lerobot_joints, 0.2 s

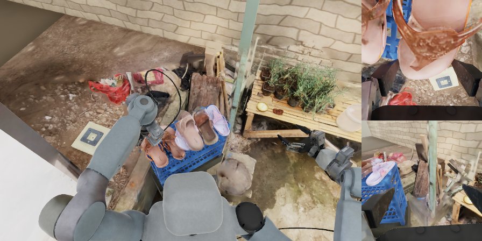R joints -159 49 152 114 95 -33 -50, 309 -444 434, 88 38 -28, 39 -92 -1, 101. L joints 63 77 -55 -101 -63 -21 79, 369 158 363, 17 12 -98, -63 77 -2, 77. Camera -101 23 1217, 54 -3 -84, -10 -99 -3
{"right_j1.pos": -159.3, "right_j2.pos": 49.1, "right_j3.pos": 152.4, "right_j4.pos": 113.5, "right_j5.pos": 94.5, "right_j6.pos": -33.2, "right_j7.pos": -50.3, "right_grip.pos": 100, "left_j1.pos": 62.6, "left_j2.pos": 76.7, "left_j3.pos": -55.3, "left_j4.pos": -100.9, "left_j5.pos": -62.7, "left_j6.pos": -21.0, "left_j7.pos": 79.1, "left_grip.pos": 76}

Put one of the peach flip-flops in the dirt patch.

{"right_j1.pos": -159.3, "right_j2.pos": 49.1, "right_j3.pos": 152.4, "right_j4.pos": 113.5, "right_j5.pos": 94.5, "right_j6.pos": -33.2, "right_j7.pos": -50.3, "right_grip.pos": 100, "left_j1.pos": 60.2, "left_j2.pos": 73.7, "left_j3.pos": -55.0, "left_j4.pos": -98.3, "left_j5.pos": -63.2, "left_j6.pos": -22.6, "left_j7.pos": 80.3, "left_grip.pos": 35}
